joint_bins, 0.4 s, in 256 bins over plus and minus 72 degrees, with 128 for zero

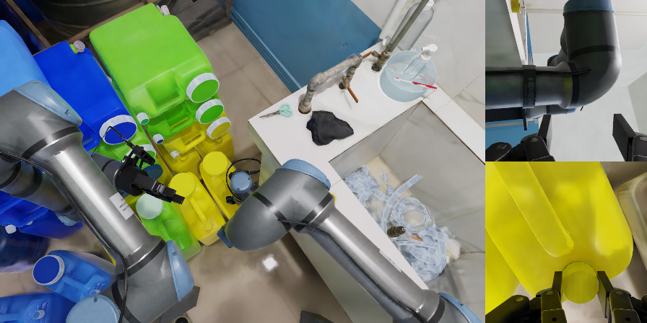R joints -34 -177 -82 -11 90 36, 447 114 -464, 0 0 -100, 33 -94 0, 32. L joints -41 -155 -118 -278 -60 -85, 305 250 96, -17 -97 17, 2 17 98, 55. Camera 154 27 877, 34 9 -94, 20 -98 -2

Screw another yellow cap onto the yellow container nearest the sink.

128 128 128 128 128 128 160 128 128 128 128 128 128 161
